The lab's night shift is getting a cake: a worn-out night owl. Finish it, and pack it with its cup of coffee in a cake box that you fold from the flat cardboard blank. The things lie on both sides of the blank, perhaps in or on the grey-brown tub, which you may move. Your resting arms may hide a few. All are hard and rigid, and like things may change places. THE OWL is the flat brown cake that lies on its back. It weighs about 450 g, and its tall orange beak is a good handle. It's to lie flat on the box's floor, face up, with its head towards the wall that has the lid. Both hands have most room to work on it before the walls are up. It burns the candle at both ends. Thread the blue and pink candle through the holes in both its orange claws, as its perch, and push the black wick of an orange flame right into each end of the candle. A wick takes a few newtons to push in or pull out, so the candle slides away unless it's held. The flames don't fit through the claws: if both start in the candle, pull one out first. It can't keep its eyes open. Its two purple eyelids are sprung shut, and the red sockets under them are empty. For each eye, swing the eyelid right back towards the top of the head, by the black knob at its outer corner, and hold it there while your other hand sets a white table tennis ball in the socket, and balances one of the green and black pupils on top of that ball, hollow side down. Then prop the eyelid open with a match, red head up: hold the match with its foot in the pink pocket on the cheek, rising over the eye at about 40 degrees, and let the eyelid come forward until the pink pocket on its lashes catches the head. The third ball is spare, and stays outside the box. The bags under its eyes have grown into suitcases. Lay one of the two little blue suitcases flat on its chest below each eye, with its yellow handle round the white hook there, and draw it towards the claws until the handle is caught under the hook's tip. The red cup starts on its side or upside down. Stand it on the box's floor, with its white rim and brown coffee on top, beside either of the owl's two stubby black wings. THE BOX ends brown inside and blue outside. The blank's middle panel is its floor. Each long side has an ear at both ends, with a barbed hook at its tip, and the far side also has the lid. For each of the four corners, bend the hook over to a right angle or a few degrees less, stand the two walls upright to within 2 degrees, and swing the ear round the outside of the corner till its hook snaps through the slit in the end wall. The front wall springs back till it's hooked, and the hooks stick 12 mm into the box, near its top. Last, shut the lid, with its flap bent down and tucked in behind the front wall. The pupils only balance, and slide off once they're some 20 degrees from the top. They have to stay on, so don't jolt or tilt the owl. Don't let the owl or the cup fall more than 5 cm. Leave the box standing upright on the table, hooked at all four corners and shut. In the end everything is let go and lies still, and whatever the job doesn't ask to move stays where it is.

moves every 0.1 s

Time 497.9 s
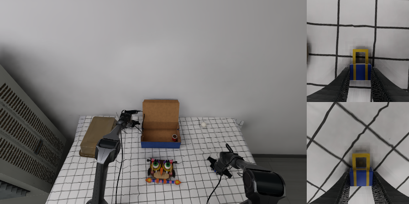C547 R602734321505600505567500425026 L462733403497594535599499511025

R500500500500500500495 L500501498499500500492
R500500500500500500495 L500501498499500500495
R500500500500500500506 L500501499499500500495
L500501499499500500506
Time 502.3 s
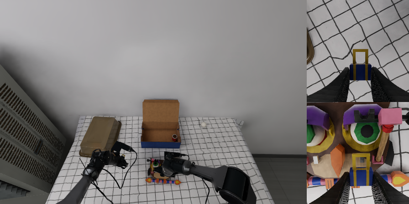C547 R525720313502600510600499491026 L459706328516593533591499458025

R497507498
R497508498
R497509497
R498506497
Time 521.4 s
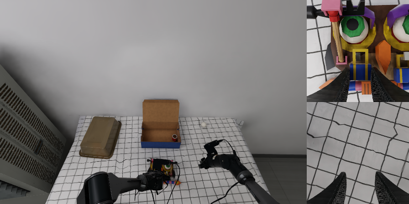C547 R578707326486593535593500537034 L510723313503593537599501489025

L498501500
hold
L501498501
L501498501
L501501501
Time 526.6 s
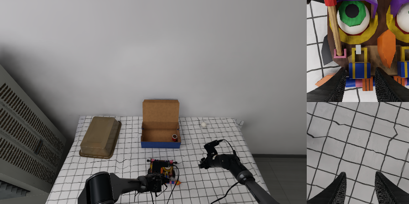C547 R578707326486593535593500537034 L510726310504594535599499489035

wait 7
L500489497
L500480493
L504476496502500500500
L508477500504500500500
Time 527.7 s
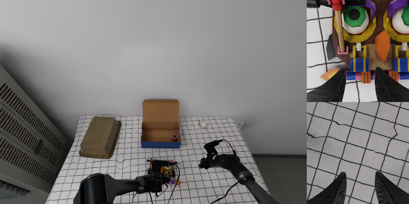C547 R578707326486593535593500537034 L510720309504593536600499491035

L512486506506500500495
L513493510506500500495
L512498511506500500500
L510502510505500501500
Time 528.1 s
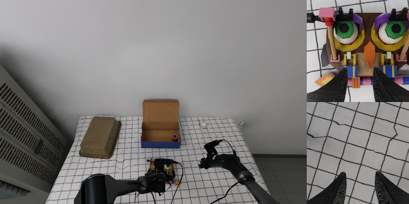C547 R578707326486593535593500537034 L514717312505591541600498492030

L508503508505501501500
L507503507504501501500
L507503507504500501500
L508503506504500501500
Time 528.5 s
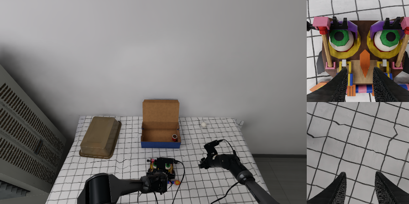C547 R578707326486593535593500537034 L516717314505589545600498492030

L507503505503500501500
L505503503
L503503502
L502503501
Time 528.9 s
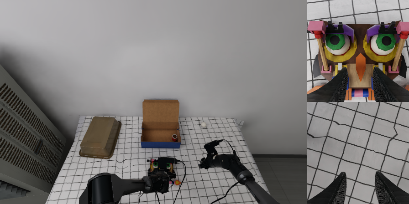C547 R578707326486593535593500537034 L518717315505589546600498492030

L501503500
L500503500
L501503500
L501503500
L501503500
L501503500
L501503500
L501503500
hold
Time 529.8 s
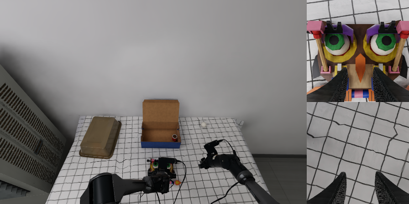C547 R578707326486593535593500537034 L518718315504588546600499492030

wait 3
L499503502
L499505503
L499506504
L499507505
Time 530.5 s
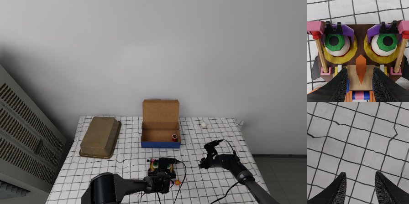C547 R578707326486593535593500537034 L518719316504588547600500492030

L499509505
L499508504
L499508504
L498509504
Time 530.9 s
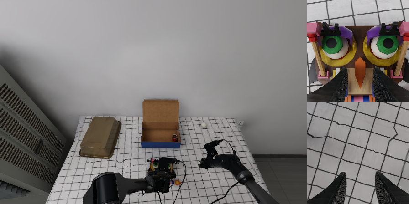C547 R578707326486593535593500537034 L518720317504588547600500491030

L498508503
L498509503
L498510504
L498509503
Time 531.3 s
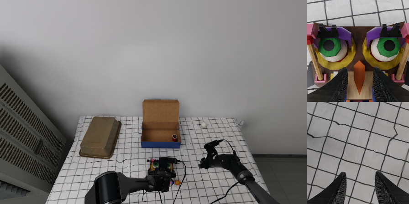C547 R578707326486593535593500537034 L518722318504588547600500491030

L497509504
L497510504
L497509503
L497506502
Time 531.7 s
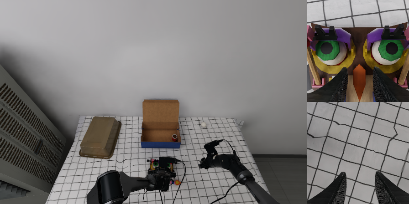C547 R578707326486593535593500537034 L519724319504588547600500491030

L497504501
L497504500
L497503500
L497503500
L497503500
L497504500
L497504500
L498503500
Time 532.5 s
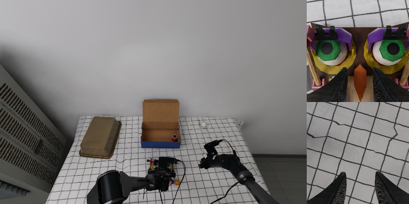C547 R578707326486593535593500537034 L518725319504588547600500492030

L498502500
L498502500
L498502500
L498502500
L498502500
L498502500
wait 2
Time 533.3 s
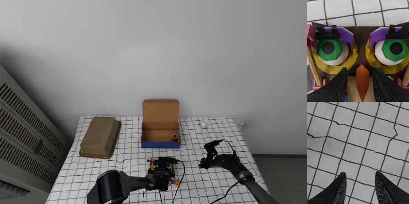C547 R578707326486593535593500537034 L518725319504588547600500492030

hold
hold
L500500500500500500470
L500500500500500500470
L500500500500500500485
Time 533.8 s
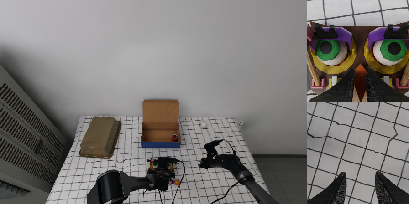C547 R578707326486593535593500537034 L518725319504588547600499491014

L500500500500500500487
L500500500500500500487
L500500500500500500487
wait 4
L501496500
L501493501
L502491501501501500490
L502489501
L502485501
L501482501
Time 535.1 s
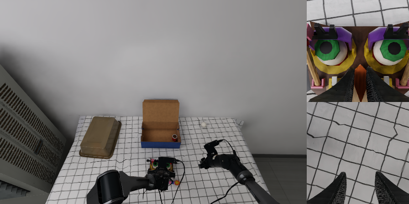C547 R578707326486593535593500537034 L518725319504589546600500491014

L501479502
L502476503
L504478504502500498490
L507480505502500497490
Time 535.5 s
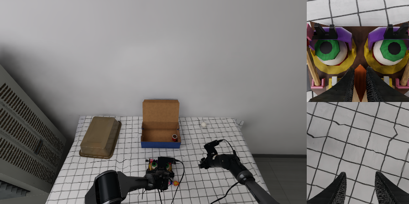C547 R578707326486593535593500537034 L516724318502589545600503491014

L508481505503500496490
L508482505503500496490
L508483505503500496490
L507483505503500496490
L507483505503500496490
L507483505503500496490
L507483505503500497490
L507483505503500497490
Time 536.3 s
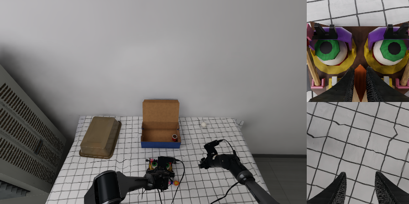C547 R578707326486593535593500537034 L516722318503589545600502491014

L506485505502500497490
L506488504502500498490
L505488504
L505489504502500498490
L505489504
L505489503
L505484504
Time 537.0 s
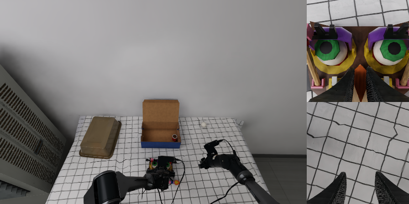C547 R578707326486593535593500537034 L517722319503589546600501492014

L505479504
L504472506502500498490
L504467508502500497490
L503465510502501497490
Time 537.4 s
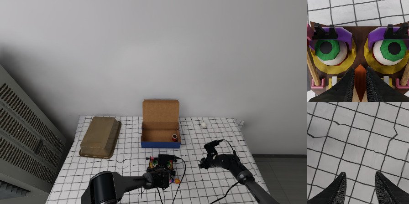C547 R578707326486593535593500537034 L517716319503589546600501491014

L502464511
L502464511
L502464510
L503464510
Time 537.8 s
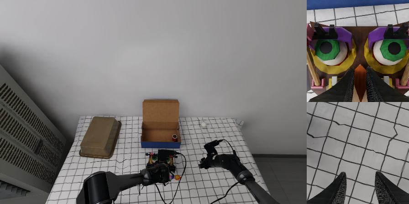C547 R578707326486593535593500537034 L517708322503589546600501491014

L503464510
L503463510
L502463510
L503471508502501498490
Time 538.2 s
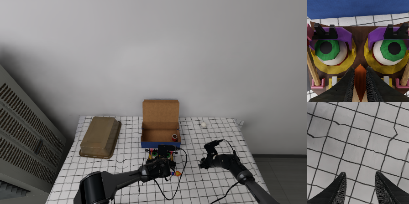C547 R578707326486593535593500537034 L516701325503589546600501491014

L504479505502501498490
L504485503502501497490
L505487503502501497490
L505487503502501497490
L505487503502501497490
L505487503502501497490
L505487503502501496490
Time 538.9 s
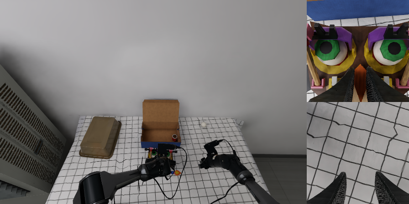C547 R578707326486593535593500537034 L516699325502589545600503492014

L505485507502501497490
L505485511502501497490
L505485519502501497490
L504488525
